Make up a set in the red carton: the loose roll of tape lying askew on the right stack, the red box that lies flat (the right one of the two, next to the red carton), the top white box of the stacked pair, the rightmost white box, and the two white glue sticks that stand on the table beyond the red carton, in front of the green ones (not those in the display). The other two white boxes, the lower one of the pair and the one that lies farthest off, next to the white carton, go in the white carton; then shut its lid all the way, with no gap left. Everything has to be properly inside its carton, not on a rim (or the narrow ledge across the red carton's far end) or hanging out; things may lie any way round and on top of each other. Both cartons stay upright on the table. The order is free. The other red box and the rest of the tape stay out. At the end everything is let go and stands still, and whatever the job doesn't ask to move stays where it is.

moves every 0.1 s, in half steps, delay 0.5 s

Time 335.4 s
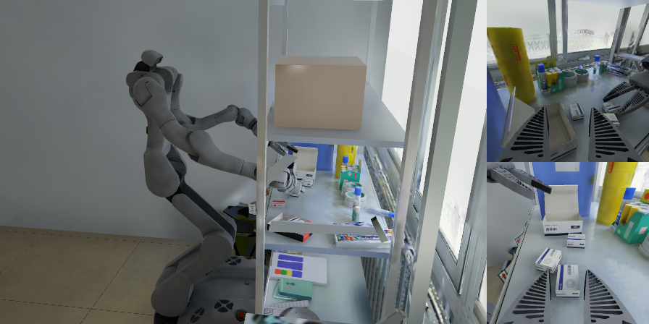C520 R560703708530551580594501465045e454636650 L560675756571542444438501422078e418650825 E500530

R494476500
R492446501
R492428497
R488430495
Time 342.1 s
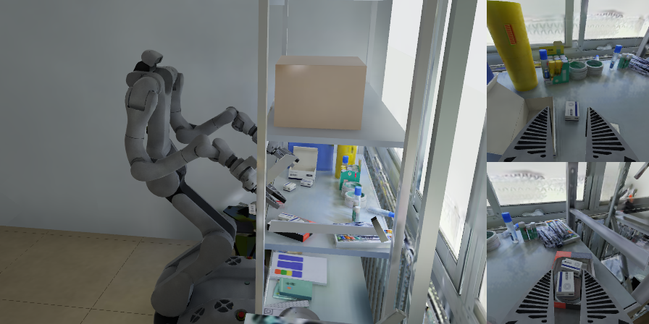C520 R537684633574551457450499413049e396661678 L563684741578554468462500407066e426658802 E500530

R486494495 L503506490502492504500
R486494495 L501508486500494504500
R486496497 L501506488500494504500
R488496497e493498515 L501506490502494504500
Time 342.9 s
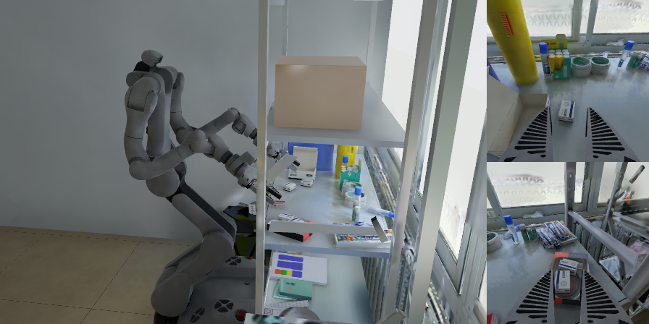C520 R533680634574551457450500413049e394661682 L564686736578559477472500404066e429659789 E500530

R496502496
R496502498
R498500498
hold
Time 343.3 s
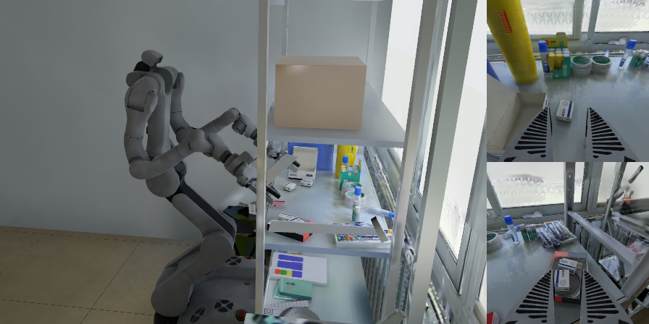C520 R532680634574551457450500413049e394661683 L565687735578559479474500404066e430658787 E500530

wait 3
L520516494
L539534489
L551536486
L553536488
L547536488
L541538489
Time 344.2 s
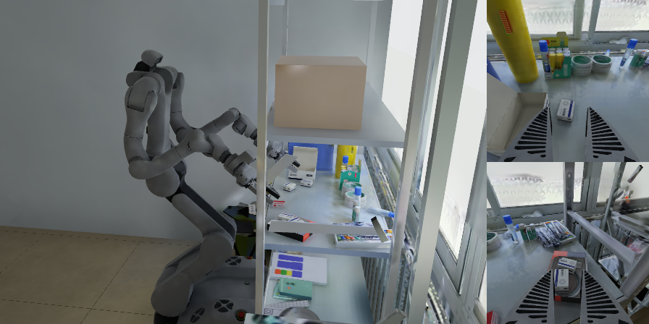C520 R532680634574552457450500414049e394661683 L565689735577560479474500404066e431658787 E500530

L527524492
L516508495
L508498495498500498460
L504496498498500498460
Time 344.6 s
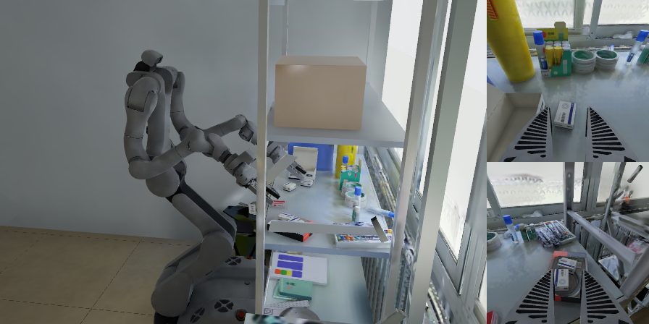C520 R532680634574552457450500414049e394661683 L575697733577560480474501404066e436657786 E500530

L502496498498500498460
L502496498498500498469
L502496498498500498469
L502498498498500500469
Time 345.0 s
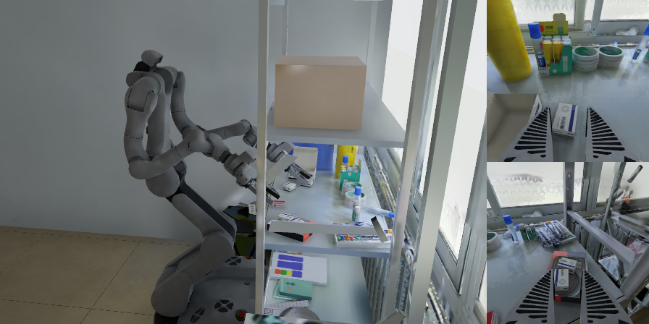C520 R532680634574552457450500414049e394661683 L578701732577560480474501404048e438656785 E500530

L500476500
L498454500
L498440498
L496440498e514494505
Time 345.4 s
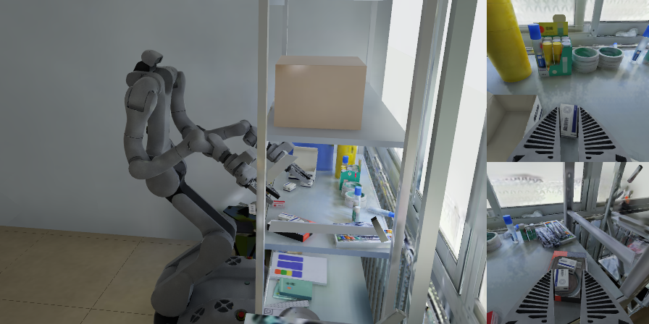C520 R532680634574552457450500414049e394661683 L578701731578559479474501404032e438656785 E500530

L496440498e517494507
L496440500
L498462498
L498484496
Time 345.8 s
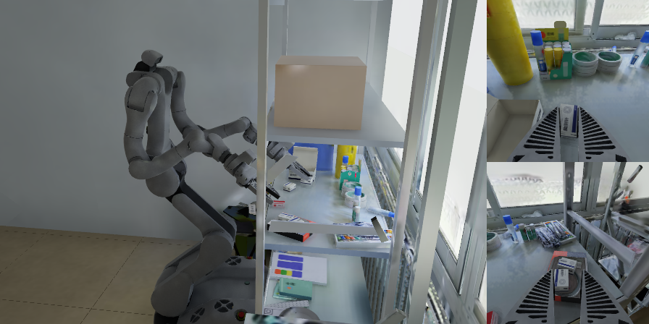C520 R532680634574552457450500414049e394661683 L578694732578560479474500403032e440655785 E500530

L498496496
L498498496
L498498496
L498498496
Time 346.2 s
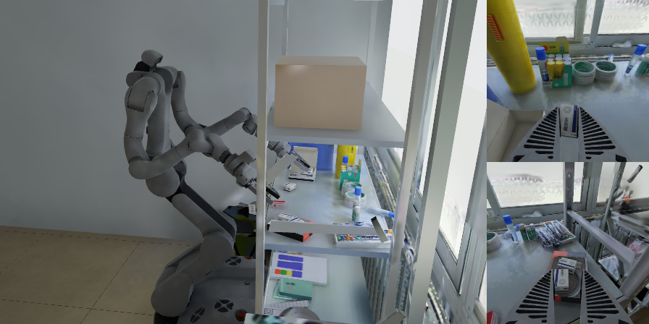C520 R532680634574552457450500414049e394661683 L577684732578559479474500403031e442654785 E500530

hold
hold
hold
L506498526500498500490
L512498553500496500490
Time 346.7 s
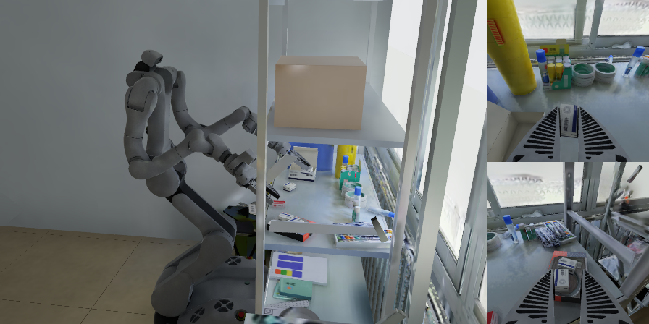C520 R532680634574552457450500414049e394661683 L577684732578559479474500403031e442654786 E500530

L516500573500492500490
L516500571500492500490
L514500569500494500490
L514498571500494500490
L513516559
L509530541500496500490
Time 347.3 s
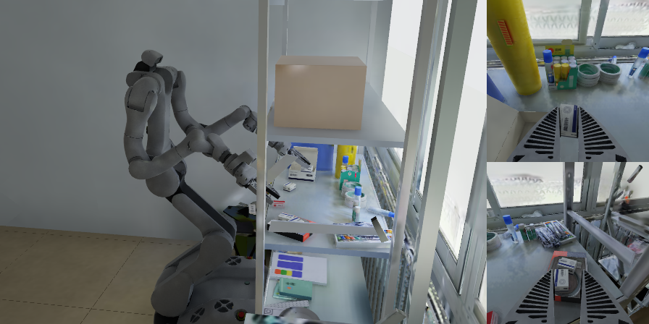C520 R532680634574552457450500414049e394661683 L579683740578559481477500403031e443654788 E500530

L504532526
L501530512
L500530506
L500530504
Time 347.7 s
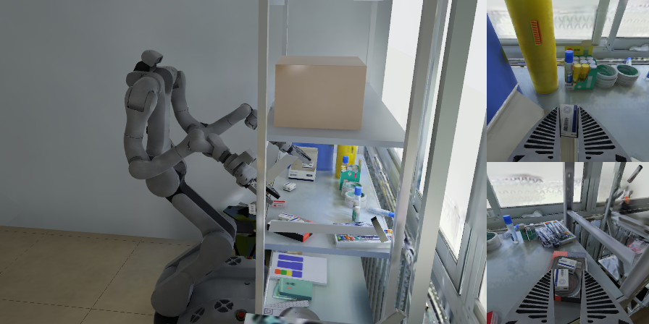C520 R532680634574552457450500414049e394661683 L582684753579559484480500402031e442654793 E500530

L500526504
L500520504
L500518502
L500514502
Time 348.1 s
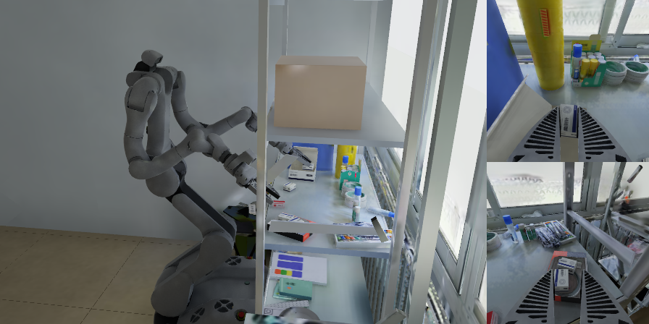C520 R532680634574552457450500414049e394661683 L582690755579559485482500402031e440654795 E500530

L504512502
L508512499
L510508499
L506502500500500498514
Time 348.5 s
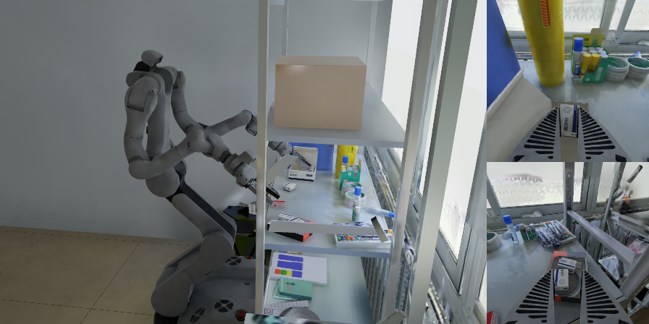C520 R532680634574552457450500414049e394661683 L582693756579559485482500402031e439655795 E500530

L504498500500500498513
L502500500500500500512
hold
hold
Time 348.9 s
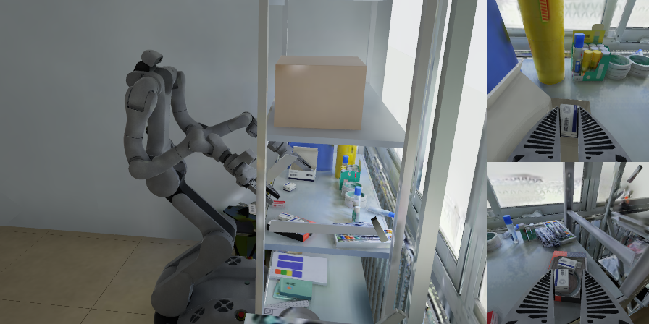C520 R532680633574552457450500414049e394661683 L583696756579560485482500402031e439655795 E500530

L498504502
hold
hold
hold
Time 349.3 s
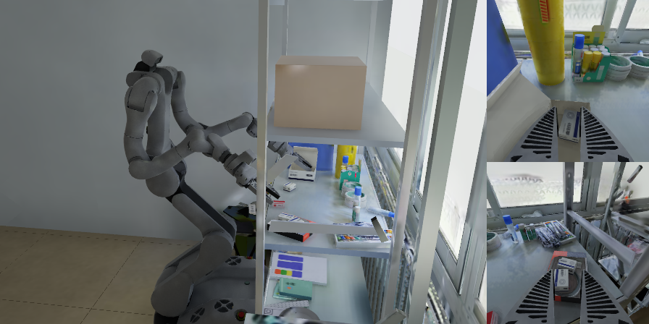C520 R532680633574552457450500414049e394661683 L584695755579559485482500402041e440655795 E500530

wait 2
R506504528502486498513 L498480502502500500490
R513506555502470498513 L498460502502500500490
R512510569500464498508 L498446502500500498494
R510512569500464498500 L498444502
R512512571500462498500 L477462512498506496540
R512510569500462498500 L456476522497512492540
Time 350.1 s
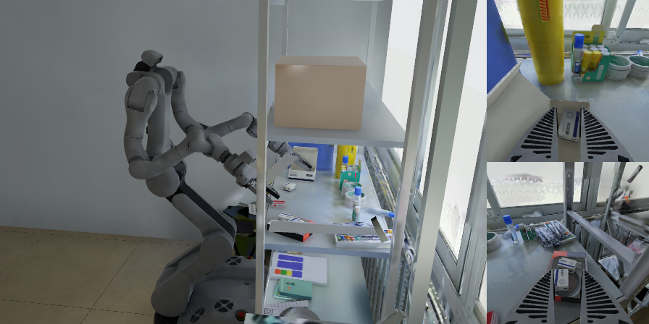C520 R533680635576551459453500412055e392661681 L583695756579560485482500402038e440655795 E500530

R510512567500464498500 L438496531497512490531
R510514567500464498500 L438496529497514490513
R510516567500462498500 L438496525497514490506
R512514567500462498500 L440494527497514490500
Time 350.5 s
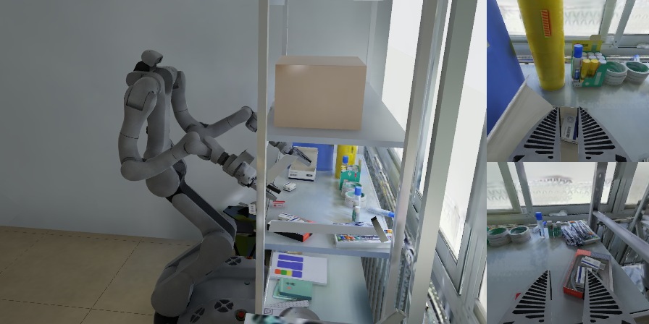C520 R536681650585550481477502403062e387660670 L582685756580558483480500402048e438655797 E500530

R512514567500464500500 L438494525497514490500
R512510571500462498500 L438494525497514490500
R514506571502462498500 L436496523497516490500
R516506569500464498500 L436496523497516492500
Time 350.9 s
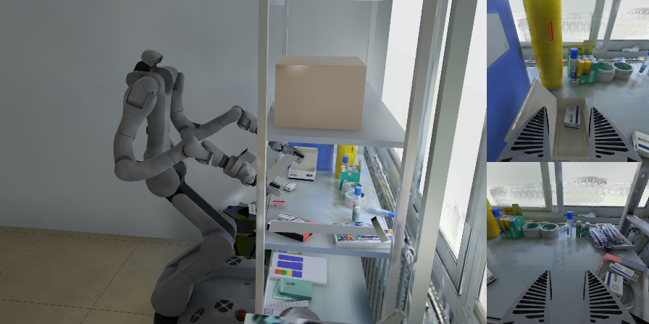C520 R538683664588548503503502400062e384658658 L570684762581553475471499404078e425656808 E500530

R518506569500464496500 L436494523497514492500
R518504567500462496500 L438492521497514490500
R517504561500464496500 L461498509498510494500
R519502561500464496500 L484500499
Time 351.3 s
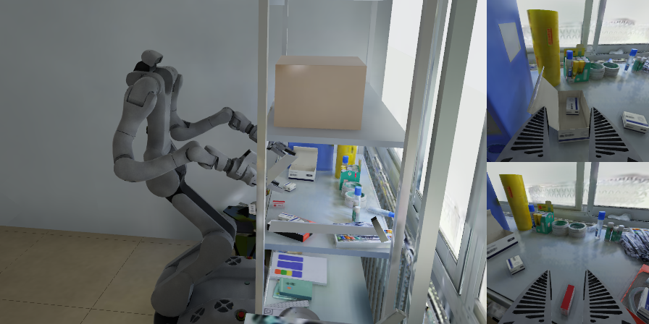C520 R540686678584548526529502404062e388656647 L558682768582546466461499408078e409654817 E500530

R515498533500478496500
R518496525498482496500 L500496498
R511502539498478496500 L500496498
R513500539500478496500 L500494498
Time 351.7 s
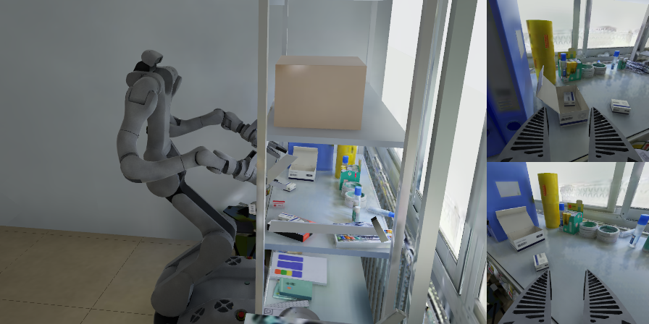C520 R542688693575546548552503415062e395653639 L548682772581542458454501411078e397651823 E500530

R512496519500488496500
R509498515500490498500
R504502522500488498500
R506502520500488498500
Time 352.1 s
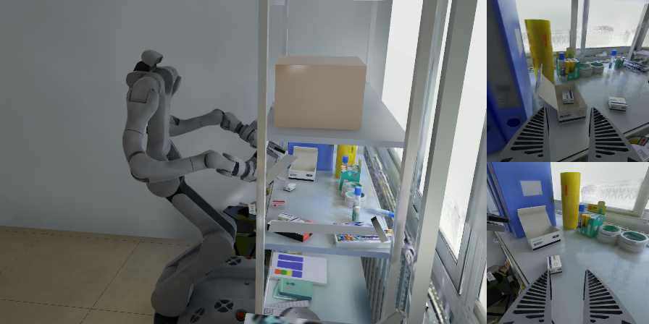C520 R543689702566545560566502425062e403652636 L547682772580542458453500412078e396650824 E500530

R505500516500490498500
R505500514498492498500
R505500516498492498500
R503500516500492498500
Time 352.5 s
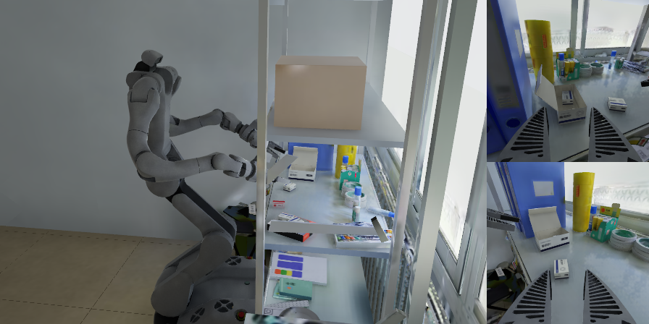C520 R545689706561544565572502431062e409651636 L547682772580541457453500412078e396650824 E500530

R503500514500492500500
R501502510500494500500
R502500504
hold
